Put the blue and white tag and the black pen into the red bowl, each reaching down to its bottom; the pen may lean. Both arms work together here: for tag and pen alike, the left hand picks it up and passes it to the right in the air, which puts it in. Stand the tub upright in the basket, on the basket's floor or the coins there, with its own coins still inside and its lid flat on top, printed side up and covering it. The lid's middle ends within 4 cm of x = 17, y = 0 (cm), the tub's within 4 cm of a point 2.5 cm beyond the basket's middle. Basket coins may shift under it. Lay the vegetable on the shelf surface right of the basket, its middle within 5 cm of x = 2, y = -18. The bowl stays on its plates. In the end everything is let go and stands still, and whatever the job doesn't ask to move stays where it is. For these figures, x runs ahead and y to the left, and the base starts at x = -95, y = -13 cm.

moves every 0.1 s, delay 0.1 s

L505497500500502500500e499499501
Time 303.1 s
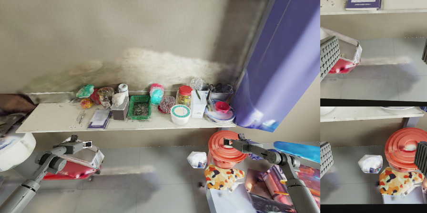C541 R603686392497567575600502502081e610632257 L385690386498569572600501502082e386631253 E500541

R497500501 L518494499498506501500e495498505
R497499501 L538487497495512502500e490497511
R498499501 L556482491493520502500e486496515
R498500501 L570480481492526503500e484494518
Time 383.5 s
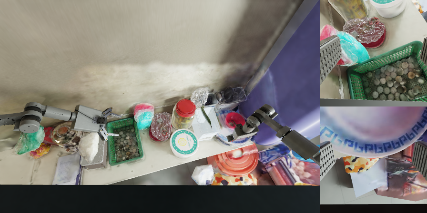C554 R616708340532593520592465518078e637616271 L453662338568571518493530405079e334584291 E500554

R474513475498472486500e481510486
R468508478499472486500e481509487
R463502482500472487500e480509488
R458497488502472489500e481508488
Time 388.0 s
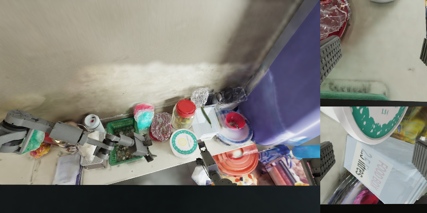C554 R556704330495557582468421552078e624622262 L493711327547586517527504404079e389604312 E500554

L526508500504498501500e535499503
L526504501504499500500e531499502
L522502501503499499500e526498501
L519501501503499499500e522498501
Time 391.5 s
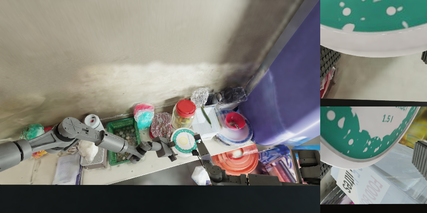C554 R555708343499556583465422552078e617623269 L521722334545585528534513407081e428604306 E500554

R495488497 L502486497
R495488497 L502486497
R496487497 L502487497
R496492498 L502492498
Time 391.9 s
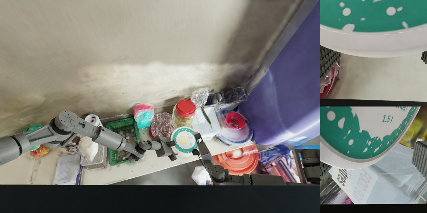C554 R554704342499556583465422552078e619622269 L521718333545585528534513407081e426602309 E500554

R496498499 L503496499
R497499499 L503498499
R497499499 L503498499
R496499499 L503498499
R496499499 L503498498
R497499500 L503498498
R496498500 L502498499
R496499499 L502498499
R497499499 L503498499
R497499499 L503498498
R497499499 L503498498
R496499499 L503498499
R493495498500499502500 L499494496501499499500
R490491496 L495491493
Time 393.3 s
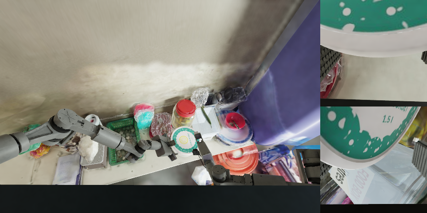C554 R554702341498556583464422552078e620622269 L520716333545584529534514407081e424602311 E500554

R489490495500498502500 L494490492499499500500
R488490495500498502500 L494489493500498500500
R491491496 L496490494
R489491496499498502500 L495492493499498499500
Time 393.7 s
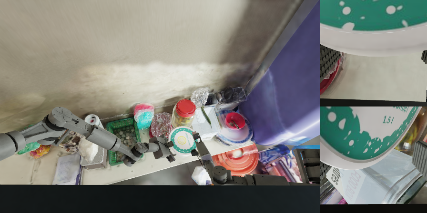C554 R550699340496556583463422551078e620622270 L517713330544584530537514408081e420602312 E500554

R487491496499497502500 L493491494
R487490496500497502500 L493490493500498500500
R487491496500497502500 L493490493500497500500
R490494497 L497493494
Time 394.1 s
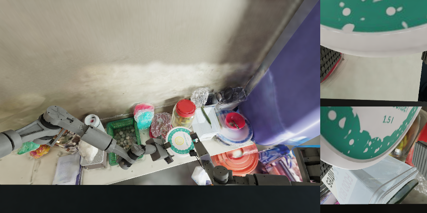C554 R546695338492556582461422549078e620621270 L514709328543585532541514410081e416602313 E500554

R489494497500498502500 L496494495500498499500
R486493497500497502500 L493493494500497499500
R484493497500497502500 L491493492500497500500
R485494497499496502500 L492494493500497500500
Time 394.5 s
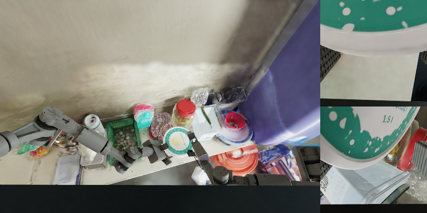C554 R541693338488556582459422547079e620621272 L509707325541585534546513412081e412603313 E500554

R485495498499496502500 L493495493500496499500
R484495499500496502500 L492496494500496500500
R483496498500495502500 L491496493500496500500
R483496498500495502500 L491496494500496499500
